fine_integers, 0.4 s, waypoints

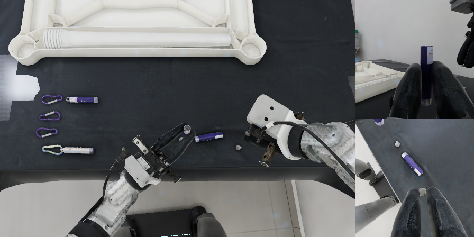R 265 -174 128, 33 46 -82, 81 -58 0, 7. L 277 -49 132, 55 -76 35, -81 -58 1, 12. Camera 149 -8 719, 26 -5 -96, -11 -99 3
26489,-17431,12761,-24622,-12640,-7635,749,27683,-4913,13222,13001,-6529,18617,1182

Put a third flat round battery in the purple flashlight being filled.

26600,-14954,14272,-24486,-12826,-7615,332,27710,-4903,13213,12957,-6481,18616,0
